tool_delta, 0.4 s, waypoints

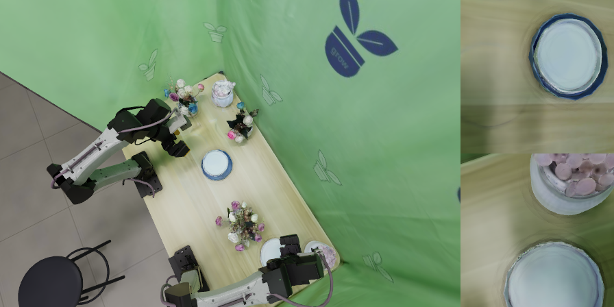R 231 854 -150, 47 88 7, 19 -3 -98, 93. L -184 847 261, 53 85 -1, 51 -33 -79, 93. Camera 1035, 0 97 24, 100 0 0

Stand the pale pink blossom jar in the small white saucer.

R562541541499505508501 L500500500500500500501
